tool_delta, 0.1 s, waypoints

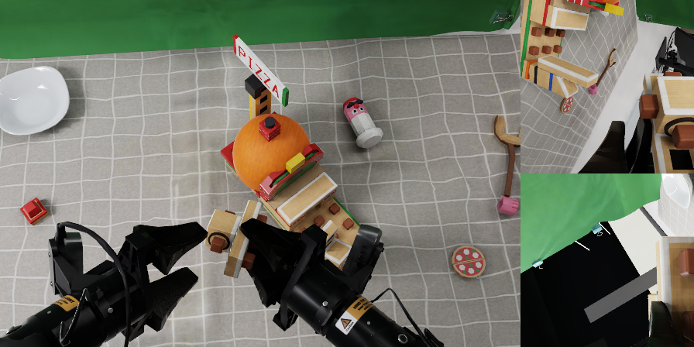R -9 656 189, -72 20 67, -19 86 -46, 31. L -79 640 168, 67 46 59, 18 -87 46, 66. Camera 929, 0 92 38, 100 0 0

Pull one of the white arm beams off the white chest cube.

R499500500500499499486 L499502501500500500499
